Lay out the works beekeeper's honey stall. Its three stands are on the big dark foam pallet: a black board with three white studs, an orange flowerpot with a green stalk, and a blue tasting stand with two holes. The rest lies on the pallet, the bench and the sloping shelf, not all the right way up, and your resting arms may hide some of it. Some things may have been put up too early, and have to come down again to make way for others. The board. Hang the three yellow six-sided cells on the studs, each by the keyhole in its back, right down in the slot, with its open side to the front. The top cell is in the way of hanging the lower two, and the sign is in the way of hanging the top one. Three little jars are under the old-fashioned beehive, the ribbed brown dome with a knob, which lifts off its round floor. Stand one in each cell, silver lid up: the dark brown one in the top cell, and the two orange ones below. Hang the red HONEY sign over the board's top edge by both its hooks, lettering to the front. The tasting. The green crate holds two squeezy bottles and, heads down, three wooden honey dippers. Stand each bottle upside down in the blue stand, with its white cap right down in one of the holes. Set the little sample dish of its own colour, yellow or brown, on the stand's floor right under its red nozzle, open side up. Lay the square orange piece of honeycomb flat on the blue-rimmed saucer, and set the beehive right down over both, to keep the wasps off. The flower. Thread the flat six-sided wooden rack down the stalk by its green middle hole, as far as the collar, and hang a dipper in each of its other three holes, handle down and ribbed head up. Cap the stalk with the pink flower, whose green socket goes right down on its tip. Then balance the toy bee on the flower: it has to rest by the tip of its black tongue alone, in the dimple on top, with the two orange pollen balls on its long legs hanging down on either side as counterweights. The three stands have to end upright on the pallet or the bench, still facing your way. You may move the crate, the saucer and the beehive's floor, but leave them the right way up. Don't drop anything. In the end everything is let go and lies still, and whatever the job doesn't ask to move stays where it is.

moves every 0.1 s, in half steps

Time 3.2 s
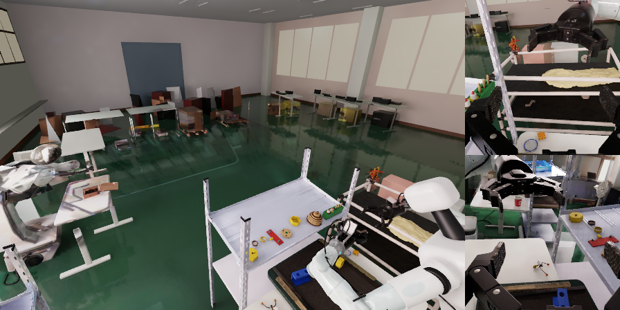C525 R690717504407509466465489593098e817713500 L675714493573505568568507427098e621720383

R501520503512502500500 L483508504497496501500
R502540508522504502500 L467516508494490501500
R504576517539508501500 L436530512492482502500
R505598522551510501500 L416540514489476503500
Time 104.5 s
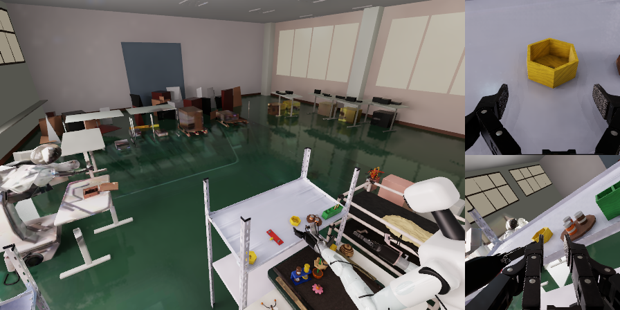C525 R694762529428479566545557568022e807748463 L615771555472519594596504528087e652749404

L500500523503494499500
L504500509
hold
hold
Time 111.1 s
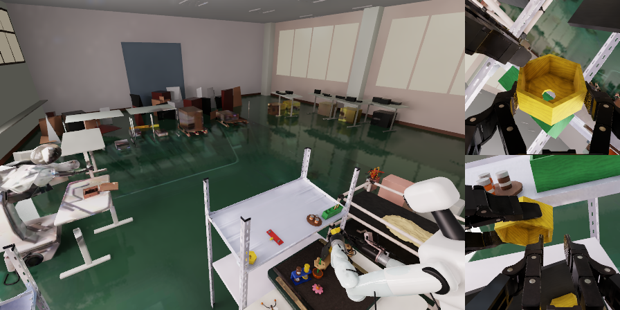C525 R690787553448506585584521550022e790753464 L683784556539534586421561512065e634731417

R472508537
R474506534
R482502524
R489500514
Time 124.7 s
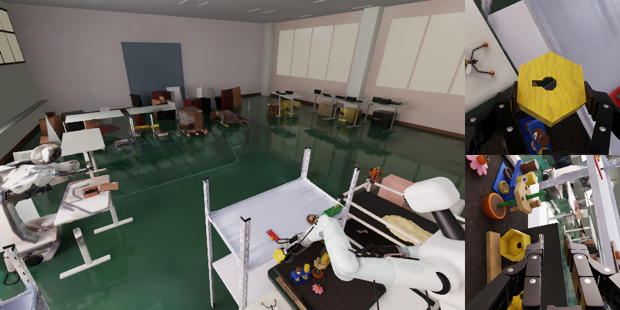C525 R697799516404525512480408534021e818725490 L569768488460587530493465593065e613685405

L608506508510498461490
L607510510509496463490
L611514515508496465490
L613520516505498465490
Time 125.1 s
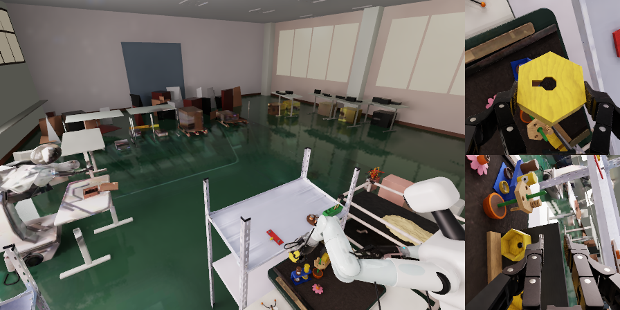C525 R697799517404526512480408535021e818725490 L595771491487592536480462590065e612685403

L614524517504498467490
L614526521504498467490
L619528525503500469490e502512508
L618528526501500468490e503516514
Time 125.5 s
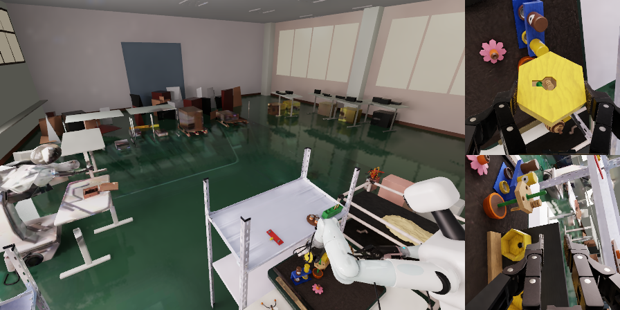C525 R697799517404526512480408535021e818725490 L619776496508592538470466589065e613689404

L615526527502500471490
L616528530502498471490
L620532530499500471490
L620532534499502471490
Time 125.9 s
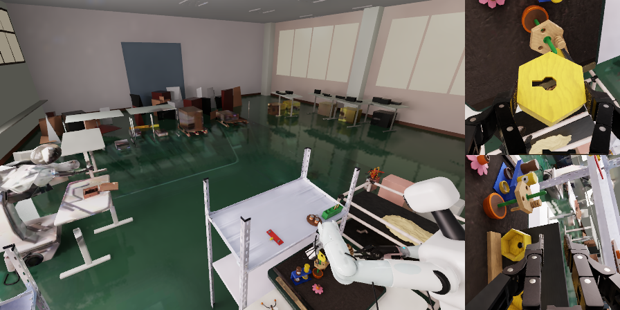C525 R697799516404526512480408535021e818725490 L639781501524589539464471589065e614693408

L617532542500502469490
L615534546498500468490
L614536547497500470490
L616534548496502472490
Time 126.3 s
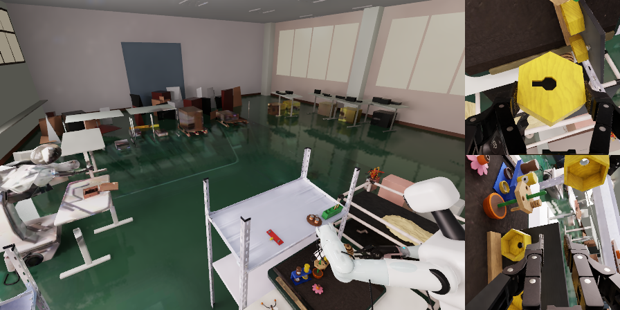C525 R697799516404526512480408535021e818725490 L663788511544581538458481589065e619703418

L610532547495502474490
L603530547497500475490
L577522536497500482490
L555518522497502486490
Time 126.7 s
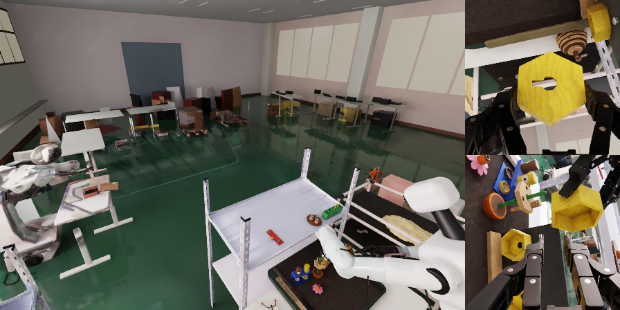C525 R697799516404526512480408535021e818725490 L680793519556575536457489589065e626710427

L528508512499502494490
L512502503
hold
hold
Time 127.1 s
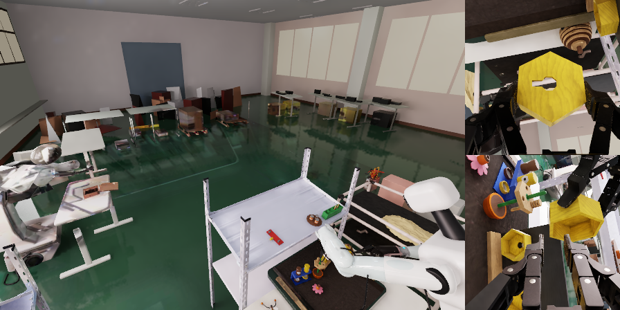C525 R697799516404526512480408535021e818725490 L683793520557574536457490590065e628711430

L496502500
L496502500
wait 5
R487504502
R475508503
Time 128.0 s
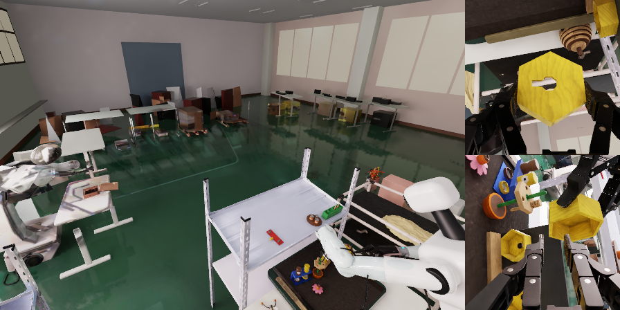C525 R695800517404526512480408535021e817726490 L683794520557574536457490590065e628711430

R462512505
R455514508501498498500
R456514506
R460512503
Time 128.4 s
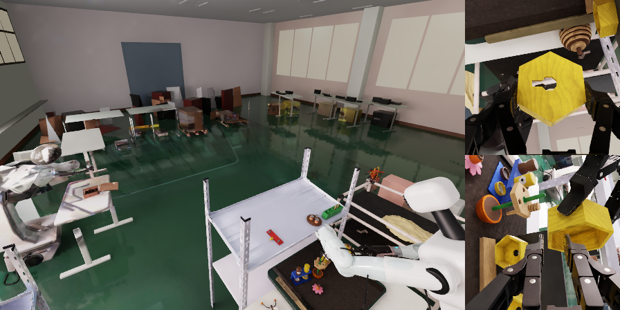C525 R687802518404526511479408534021e811729491 L683794520557574536457490590065e628711430

R473512498
R484506499
R494506501500500500479
R498504499500500500479
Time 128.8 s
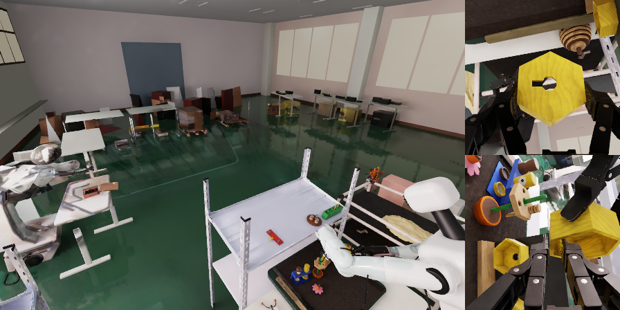C525 R684803519404526511479408534008e809730492 L683794520557574536457490590065e628711430

R500502496500500500488
R500500496
hold
hold
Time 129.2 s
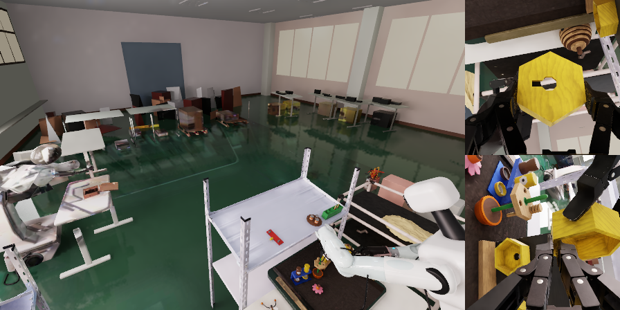C525 R684803519404526512479408534004e809731491 L683794520557574536457490590065e628711430

L500502500500498500515
L500500500500498500515
L499500502500500500513
L504500498
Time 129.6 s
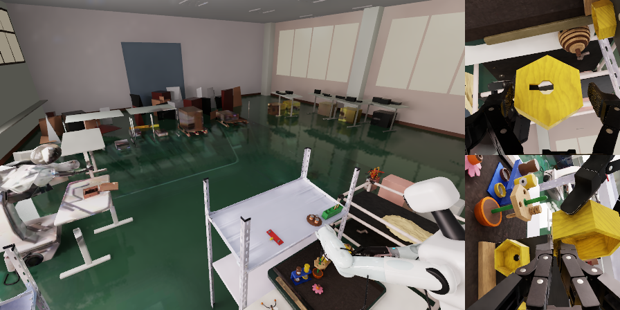C525 R684803518404526511479408534004e809731491 L682794520557574536457490589079e627711429

L504498500
L504496500
hold
L496490495
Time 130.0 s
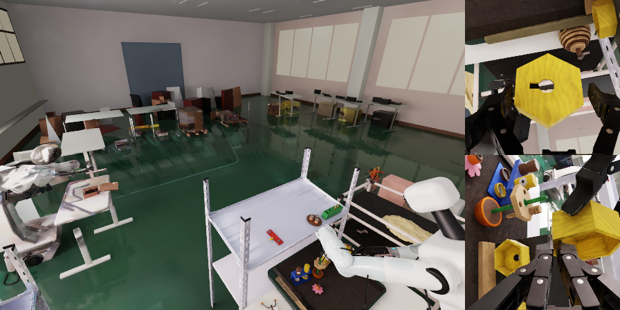C525 R684803518404526511479408534004e809731491 L682794520557574536457490590079e627711429

L489482491
L472468485
L458456481
L424458486513506517500
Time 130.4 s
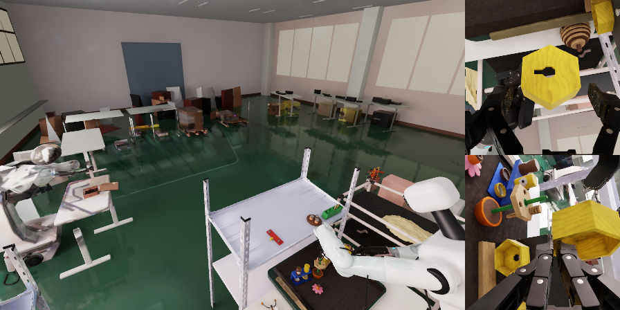C525 R684803518404526511479408534004e809731491 L678787516556574536459488590079e624707426

L394464493526514535500
R501502506483506501497 L373470499530520547495
R501506510467514501497 L368472500528524553495
R503510518450522502497 L369472503527526555487
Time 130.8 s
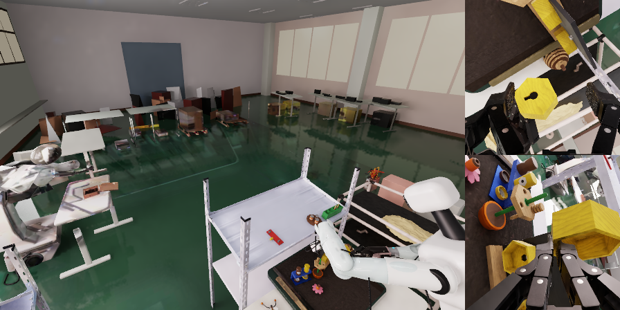C525 R684804519405527513483416551004e809730492 L655782516537582543483460590074e618700418

R505512522434528504497 L371472502525526555489
R507514526430532503497 L370476501519526557483
R507514526427536504497 L372474501516526557489
R507516526428538507497 L375472505513526555484
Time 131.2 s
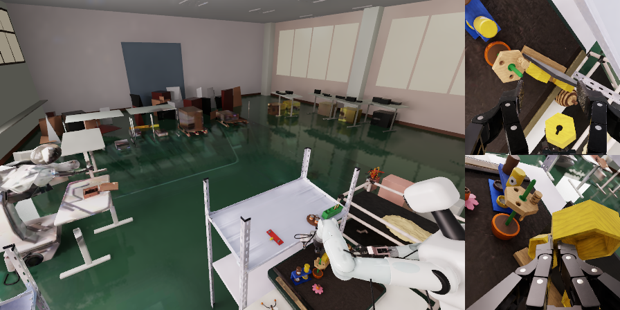C525 R685806523408533520503453588004e811728493 L630777517512586550520449584055e615694413

R507516526426538508497 L376474503510528556489
R507516526428538510497 L375474505507526556486
R507514526430540511497e510502492 L377474504503526556492
R506514525430542513497e511508486 L379474502500528557494
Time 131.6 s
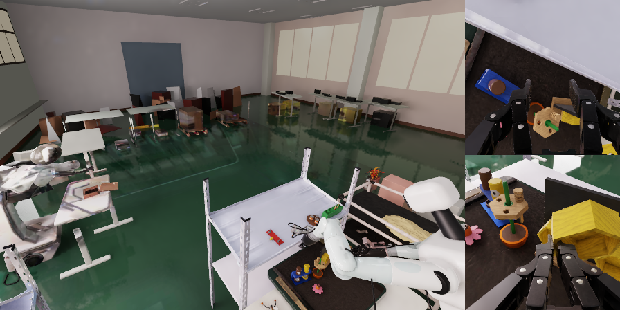C525 R686809527412539527531505595004e812727493 L606772518488584553556462574040e614690410

R507514526430544513497 L378474499496528559500
R507514523435542514497 L387476496494524555500
R503510521441538515497 L399478496492522551500
R503510514458528511497 L426484498493516538500
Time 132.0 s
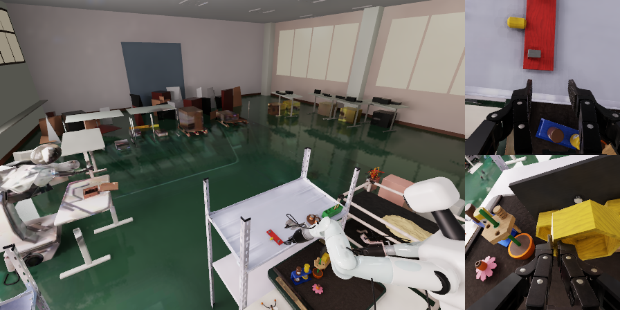C525 R687811532417544533553546571004e813728491 L584768518466578553577490563039e614688410

R501504510474520507497 L449490499494510525500e502508501
R500502504486510503497 L478494501498504511500
R499500502494504501497 L495504497
R498496503 L500506496
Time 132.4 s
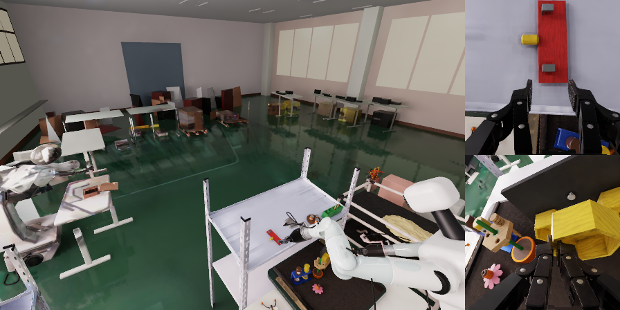C525 R687811533418545535556553564004e813729489 L580767518462576553579497561039e614689410

L497502498
L497500498
L497500498
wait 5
R484510507
R470518514499502497497
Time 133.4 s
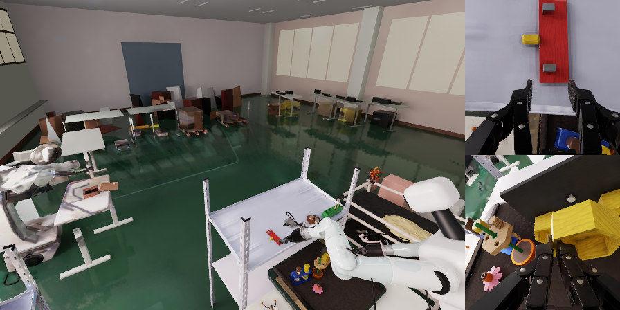C525 R685812534418545535557552564004e811731489 L580767518462576553579497561039e614689410

R457522520499504497497
R457520520494506499497
R463520517498504496497
R477510514
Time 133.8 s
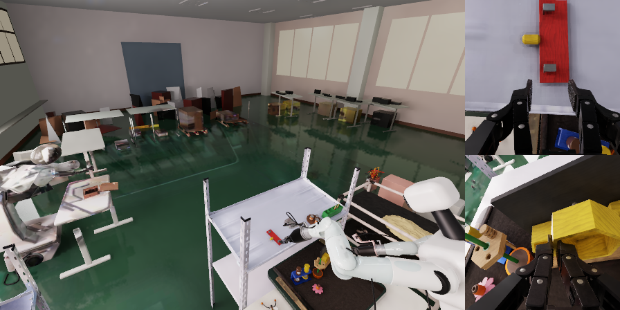C525 R677816538420547537559552562004e804735489 L580767518462576553579497561039e614689410

R483510508
R485512509498504499497
R482510510
R486508508
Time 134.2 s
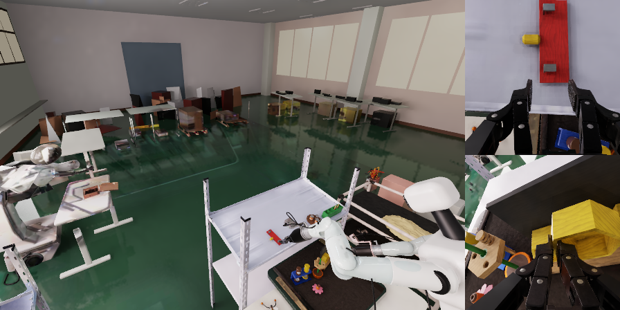C525 R674818539421548538560552560004e800736491 L580767518462576553579497561039e614689410

R489508510501502498497
R488506509e482496514
R489504510
R490500513
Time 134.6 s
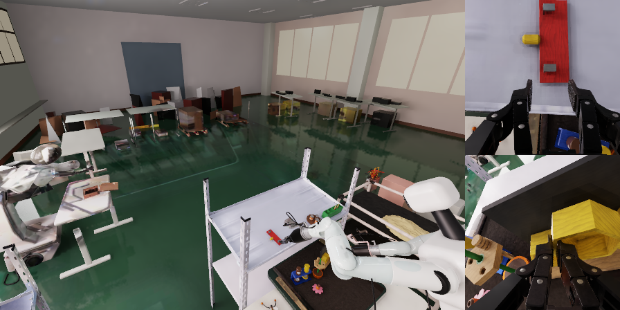C525 R672819540421548539561552560004e797736492 L580767518462576553579497561039e614689410

R495500508
hold
hold
hold
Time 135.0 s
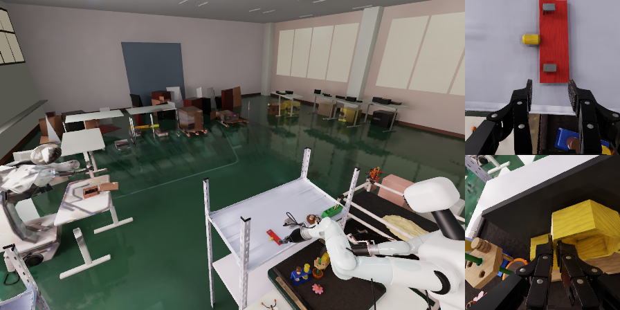C525 R671819541421548539561552560004e796736492 L580767518462576553579497561039e614689410

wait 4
R499500502
hold
R495500504
R492500505
R492498505
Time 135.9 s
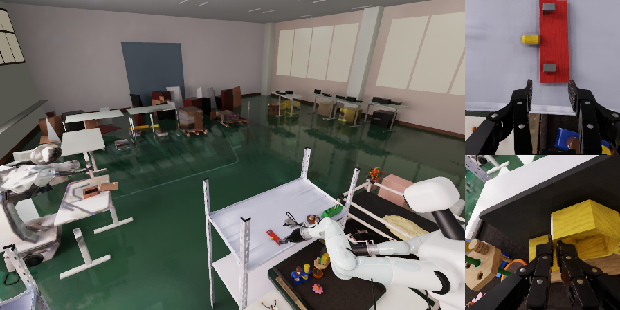C525 R670819542421548539561552560004e795737492 L580767518462576553579497561039e614689410

R494498506
R493500507
R492500509
R494502506
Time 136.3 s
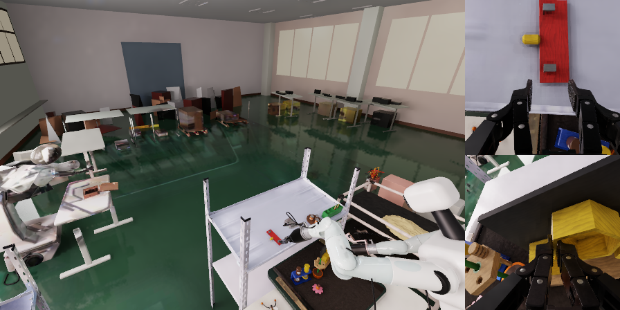C525 R669820543421548539561552560004e794737493 L580767518462576553579497561039e614689410

R498502503
R500508500
R500512500
R500514500
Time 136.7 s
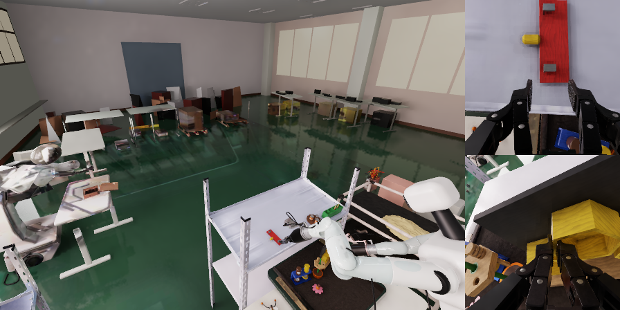C525 R669821543421548539561552559004e793738491 L580767518462576553579497561039e614689410

R500510500
R500508500
R499504502
hold
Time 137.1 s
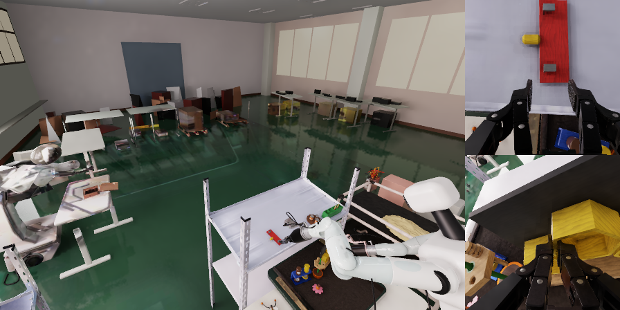C525 R669822543421548539561552560004e792738491 L580767518462576553579497561039e614689410

hold
hold
hold
R500502500499500497515 L496508507501500503500
R500502500499500497515 L492514514504500505500
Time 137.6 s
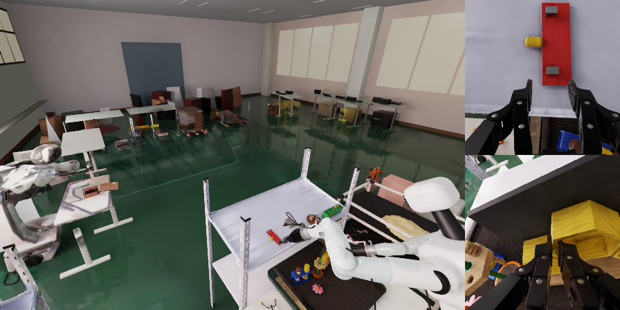C525 R669823544422549539561550561005e792738491 L579767518461575553579498561039e614690410

R501500498497502501512 L492524524506498506500
L493532526506498509500
R508500491 L498536527
R517500484 L501540524
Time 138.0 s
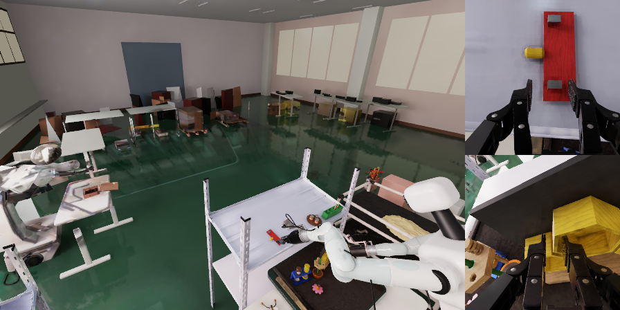C525 R670823542422549538561551560017e794738491 L575772523456571555578499563039e615695412

R534500472 L497526520
R544498464 L499516513
R566478470520480491500 L505510508500502500461
R582458482539460482500 L507506504500502500461
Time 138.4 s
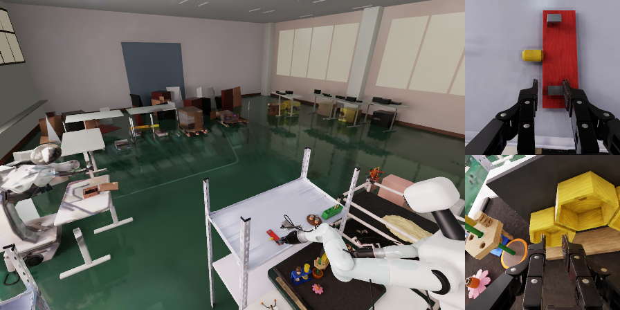C525 R677821535420548536559549565017e802736489 L574774525456571555578499563027e616696414

R582442504558448475500 L505504503500500500474
R568434504562444475500 L505502503501500498485
R547432503562442480505 L507502504498502499485
R537434504564442481505 L506502501498502499485
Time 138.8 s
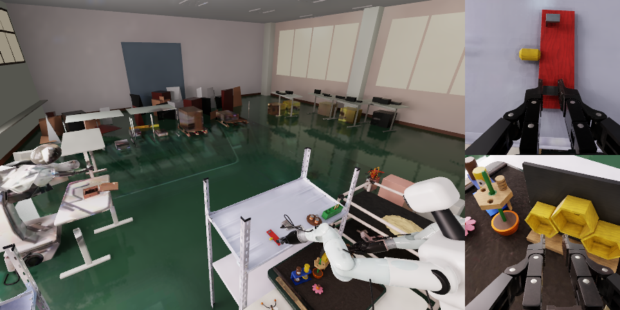C525 R691810533416549524532508595018e812717500 L574774525457571556578499562016e616696414

R522430502565442486506 L504496500
R513428498566444489500 L503492499
R501428498566444492505 L501482498
R494426499565444493500 L499472497
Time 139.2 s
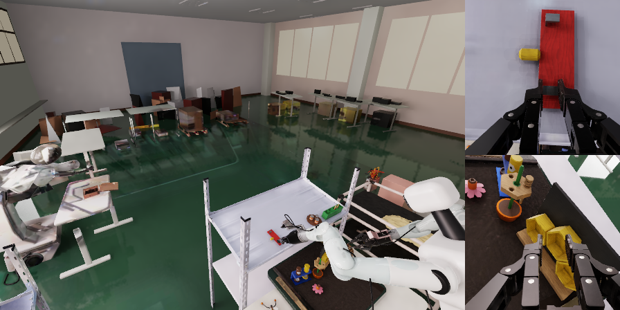C525 R695797532413549510490464593024e814702506 L576774525457572555578499562016e616696414

R489428498567444499505 L498458496
R485428498567444502500e499470509 L499446494
R483428497566446503500 L497458498
R478422501568446507500 L494476501
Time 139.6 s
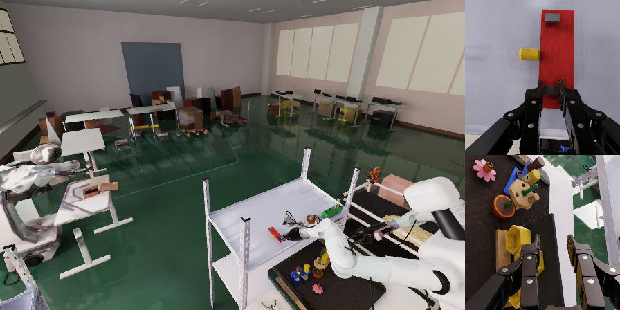C525 R693783530413548495456425550029e812695509 L576767524457572555579499562016e615692414

R481422500566446511500 L494492501
R480420497567446513500 L494494501
R485424498562450517500 L494494501
R488428497555454518500 L497494501
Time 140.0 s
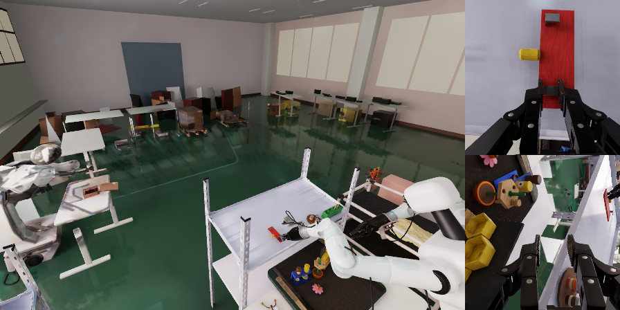C525 R692771529413547483453412495029e809692512 L576766524457571555579499562016e615692414

R491444499541468514500 L497496501
R489454503529478513500
R491472504515490510500
R490480505506498506500
